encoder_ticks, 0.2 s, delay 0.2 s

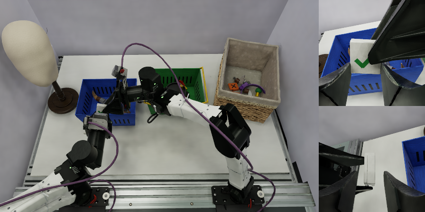R joints 48 115 89 18 -48 17, 271 198 252, -11 99 -8, 92 7 -39, 39. L joints -50 30 15 21 -47 16, 248 216 233, 100 -4 8, -3 -98 -20, 42. Camera -162 3 941, 53 0 -85, -1 -100 0
2589,3357,3065,2252,1506,2243,39,1480,2385,2223,2286,1513,2230,42

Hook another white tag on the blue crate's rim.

2600,3373,3092,2246,1518,2247,40,1480,2385,2223,2286,1513,2230,0
